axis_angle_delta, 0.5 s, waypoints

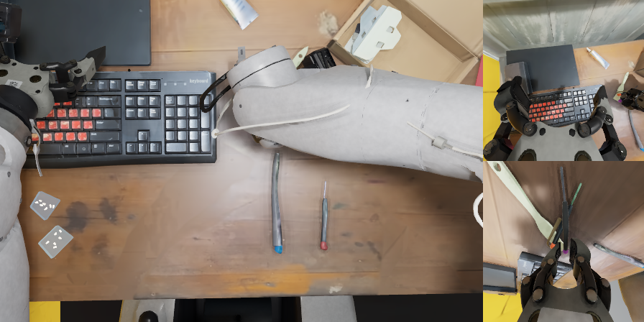R 369 -36 21, 0 0 -100, -89 -46 0, 16. L 450 240 207, 78 -14 -61, -16 -99 3, 121. Camera 290 -6 858, 1 1 -100, 1 -100 -1

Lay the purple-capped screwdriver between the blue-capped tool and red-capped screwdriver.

right position: 0.0 0.0 0.0; rotation: -0.11 -0.40 -0.91 0.2; gripper: 0.0
